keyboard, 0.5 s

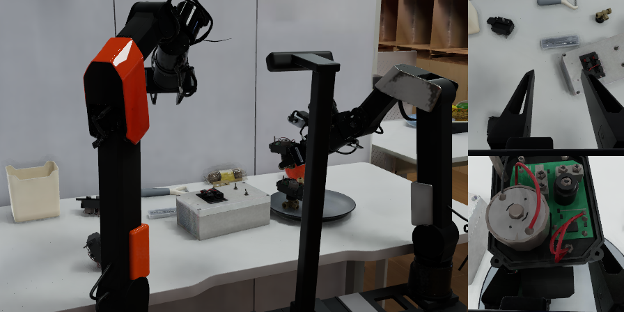R 138 413 1436, -61 55 57, 69 0 73, 47. L -140 206 1191, -17 65 74, 98 1 21, 43. Camera 528, 0 26 96, 100 0 0

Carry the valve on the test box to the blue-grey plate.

R> d33 f36 w19 k1 q4 x14
